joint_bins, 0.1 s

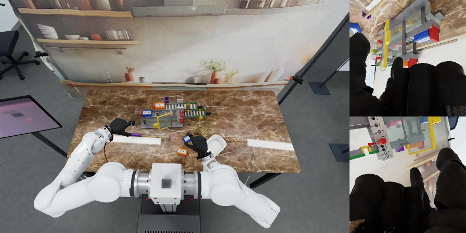R joints -115 -40 60 -116 -50 3 -46, 327 -98 207, 29 94 -20, -88 18 -45, 35, tips 2 -118 210, 12 -167 195, -24 -127 100, -12 -128 91, 9 -120 81. L joints 129 -27 -110 -117 34 -23 0, 375 257 219, 4 -58 -81, 96 -20 20, 47, tips -36 114 206, -22 170 200, -28 125 101, -16 123 93, 2 118 87. Camera -164 -33 1264, 53 1 -85, 3 -100 0

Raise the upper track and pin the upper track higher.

129 129 130 129 130 127 129 90 128 128 128 128 128 128 128 128 128 128 128 128 128 128 128 127 128 130 128 131 128 131 118 128 128 128 128 128 128 128 128 128 128 128 128 128 128 128
